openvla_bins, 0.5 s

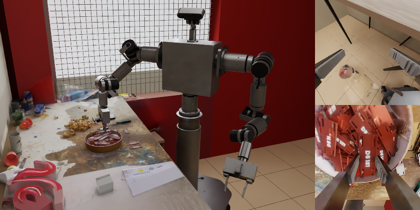R -330 157 1870, -1 94 34, -37 -32 87, 28. L 354 403 1383, -36 85 -39, -88 -17 45, 78. Base. Camera 874, 0 -94 -34

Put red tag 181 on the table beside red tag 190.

127 122 124 128 128 126 73 128 128 128 128 128 128 254 128 128 128
